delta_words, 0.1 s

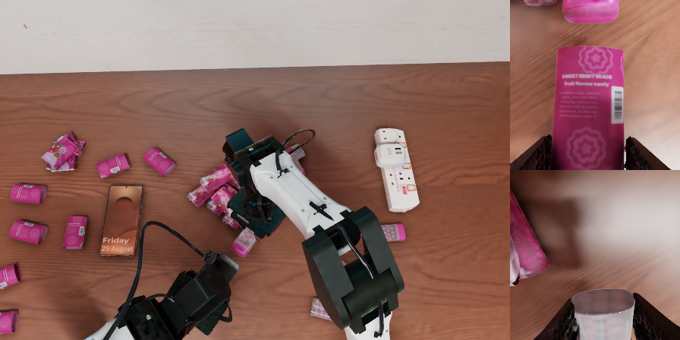R -1 852 254, -11 97 -22, 80 -5 -60, 34. L -82 846 137, 25 87 43, 81 5 -58, 42. Camera 920, 0 91 42, 100 0 0

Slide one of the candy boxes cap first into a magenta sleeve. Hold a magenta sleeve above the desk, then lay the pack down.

R left 2 up 5 near 6 tipaway 1 tipleft 1 close 4 L right 0 tipaway 0 close 5
